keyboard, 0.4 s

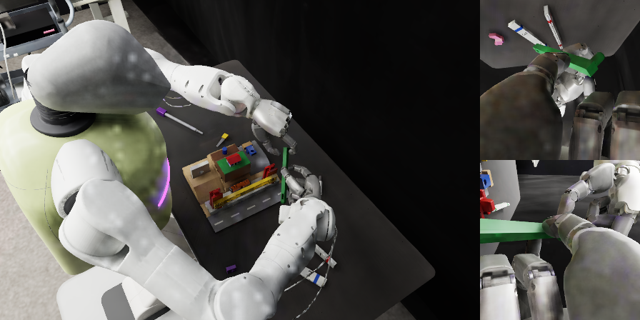R 136 827 597, -63 14 77, -65 -64 -42, 9, tips -38 -84 195, -35 -99 194, -20 -74 103, 1 -77 96, 20 -84 87. L 131 793 630, 41 88 -25, 87 -46 -20, 28, tips -45 74 199, -43 110 199, -20 74 102, 0 76 96, 18 82 86. Camera 1023, 0 80 60, 100 0 0

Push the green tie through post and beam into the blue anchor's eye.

R> x9 L> d2 f5 s1 z2
